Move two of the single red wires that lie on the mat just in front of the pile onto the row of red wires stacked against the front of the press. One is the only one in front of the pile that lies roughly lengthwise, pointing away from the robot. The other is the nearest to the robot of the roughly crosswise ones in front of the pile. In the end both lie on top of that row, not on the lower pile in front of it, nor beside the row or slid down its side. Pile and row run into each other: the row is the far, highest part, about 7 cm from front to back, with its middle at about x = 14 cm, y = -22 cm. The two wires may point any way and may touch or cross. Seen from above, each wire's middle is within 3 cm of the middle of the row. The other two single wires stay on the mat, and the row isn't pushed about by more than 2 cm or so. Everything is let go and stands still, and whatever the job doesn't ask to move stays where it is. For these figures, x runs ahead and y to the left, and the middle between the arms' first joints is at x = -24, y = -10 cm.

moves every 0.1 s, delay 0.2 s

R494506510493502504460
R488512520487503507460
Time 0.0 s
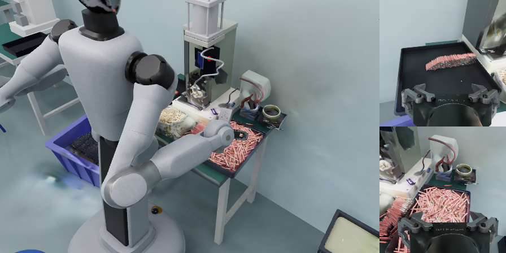C539 R548706493531560574592500461102e456662382 L418706599566559545559496419102e324655485

R479508532487501507460e644419450
R468522526481500509460e673408474
R467524518482500509460e641433498
R462526514480500509463e630454525
R459524513480500509478e617473547
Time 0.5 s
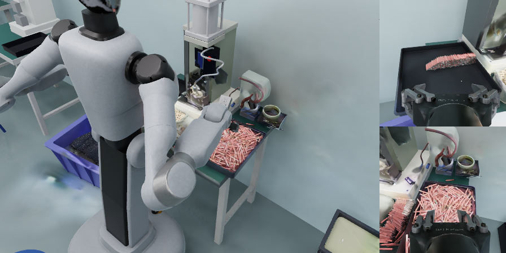C539 R545709502530572563589503455042e489647373 L418706599566559545559496419102e324655485

R472513512487499505490e582482543
R477507509489499503500
R471510507487501506500
R475505509490500505500e520538536
R471504511491500505500e518539541
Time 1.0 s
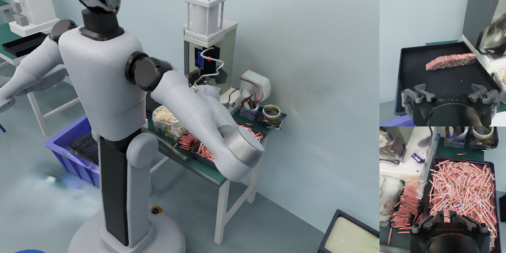C539 R530718506520590540587502450012e531639388 L418706599566559545559496419102e324655485

R469507505488502506500
R475505506492501505500
R478503505493501505500e522504535
R478505497491502505500e540476541
R484504497491501503500
